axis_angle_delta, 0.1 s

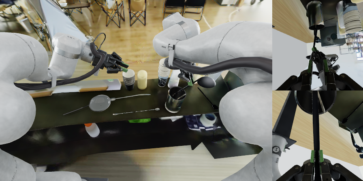R 496 -264 301, -36 -42 -84, 75 -66 1, 13. L 542 83 356, -3 -88 -47, 100 -7 7, 26. Camera -5 -6 868, 61 4 -79, 4 -100 -2

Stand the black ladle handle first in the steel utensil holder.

right position: 0.6 0.4 -4.7; rotation: 0.57 -0.82 0.11 1.2; gripper: 0.0
left position: 0.0 0.0 0.0; gripper: 2.6
